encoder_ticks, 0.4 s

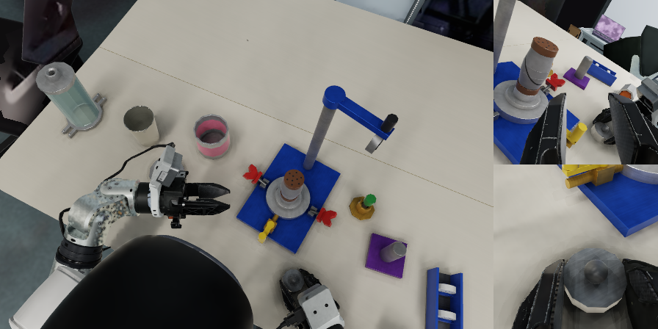R joints 7 -46 22 -20 21 3 28, 197 -72 14, 46 78 -42, 86 -51 1, 38. L joints -2 22 25 -34 -42 53 -56, 230 92 134, 51 -86 -1, -75 -45 49, 29. Camera 92 -37 697, 34 21 -92, 52 -85 0
2129,1521,2293,1818,2290,2081,2368,38,2021,2297,2329,1665,1571,2652,1409,29

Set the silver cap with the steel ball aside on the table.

2128,1518,2293,1809,2293,2095,2367,34,2023,2295,2332,1668,1567,2651,1408,28
